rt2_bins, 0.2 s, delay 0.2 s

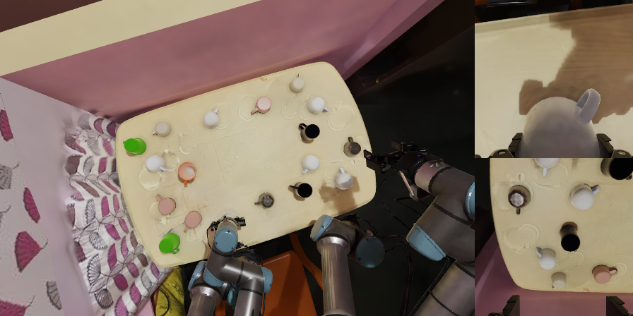R 380 -302 410, 48 3 -88, -2 100 2, 88. L 254 230 55, 0 0 -100, 18 98 0, 73. Camera 453 134 1162, 4 -3 -100, -32 -95 1

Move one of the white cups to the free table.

0 128 128 128 128 128 128 0 163 109 126 128 128 202 133
